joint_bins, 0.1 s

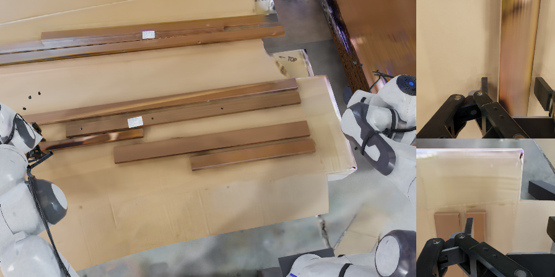R joints -1 -11 -25 -140 -6 130 -112, 411 -537 213, 0 0 -100, -100 2 0, 85. L joints 18 45 5 -93 -6 138 115, 641 589 18, 0 0 -100, 100 -2 0, 57. Camera 97 19 1260, 35 -6 -93, -18 -98 0

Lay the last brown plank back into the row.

128 128 128 128 128 128 128 247 128 128 128 128 128 129 128 45
